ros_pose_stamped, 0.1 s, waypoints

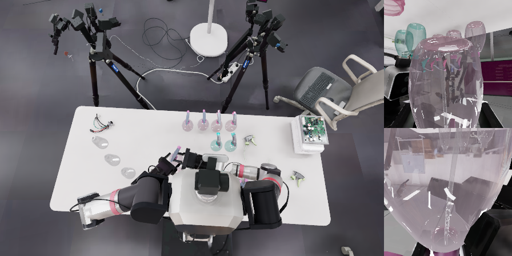R 200 154 283, 18 98 3, -98 18 2, 30. L 195 163 233, 73 -54 -42, 59 81 0, 70. Camera -6 52 1386, 32 2 -95, 5 -100 0
right_pose: {position: {x: 0.1999, y: 0.1542, z: 0.2827}, orientation: {x: -0.441, y: 0.538, z: 0.466, w: 0.547}}
right_gripper: {position: 0.0298}
left_pose: {position: {x: 0.1948, y: 0.1626, z: 0.2327}, orientation: {x: 0.263, y: 0.799, z: -0.167, w: 0.514}}
left_gripper: {position: 0.0703}

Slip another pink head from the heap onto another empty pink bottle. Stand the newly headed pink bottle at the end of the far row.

right_pose: {position: {x: 0.2009, y: 0.1546, z: 0.2778}, orientation: {x: -0.438, y: 0.540, z: 0.465, w: 0.548}}
right_gripper: {position: 0.0000}
left_pose: {position: {x: 0.1941, y: 0.1618, z: 0.2327}, orientation: {x: 0.267, y: 0.799, z: -0.168, w: 0.512}}
left_gripper: {position: 0.0299}
